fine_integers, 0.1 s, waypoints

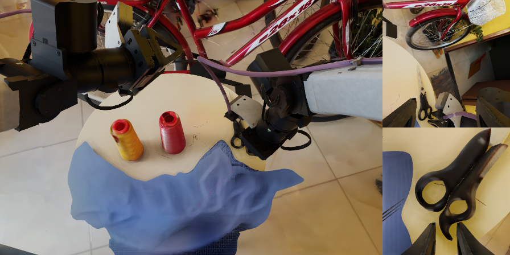R 339 -96 15, 8 20 -98, 75 -66 -7, 19. L 403 83 206, 64 -62 -45, -4 -61 79, 53. Camera 45 -7 565, 52 8 -85, 9 -99 -4
33944,-9575,1470,-27262,-12171,-2348,1881,40273,8307,20600,21071,3381,7896,5324

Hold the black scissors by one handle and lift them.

34074,-9739,1155,-27307,-12179,-2296,0,40349,8271,20541,21201,3397,7934,5214
